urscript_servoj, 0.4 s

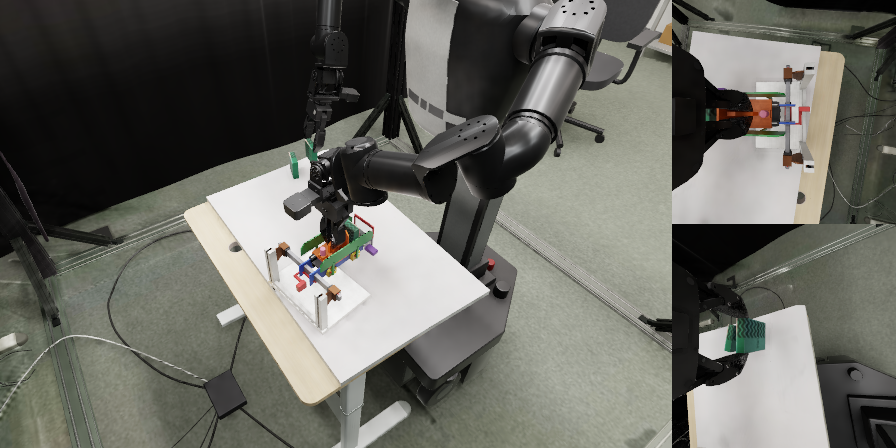R joints -38 -101 105 -120 83 -2 23, 145 -467 92, 24 -4 -97, 15 99 0, 61. L joints -78 24 -108 -97 159 -1 68, 374 11 152, 3 0 -100, 16 -99 0, 8. Camera 788 645 964, -40 -59 -70, -83 56 0
servoj([-0.6667, -1.7600, 1.8297, -2.1005, 1.4472, -0.0412, 0.4039]) # right
rq_move(87) # right
servoj([-1.3570, 0.4204, -1.8918, -1.6911, 2.7744, -0.0119, 1.1804]) # left
rq_move(233) # left

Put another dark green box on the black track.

servoj([-1.3422, -1.8512, 2.3508, -2.0929, 1.5288, -0.2338, 0.4172]) # right
rq_move(200) # right
rq_move(255) # left
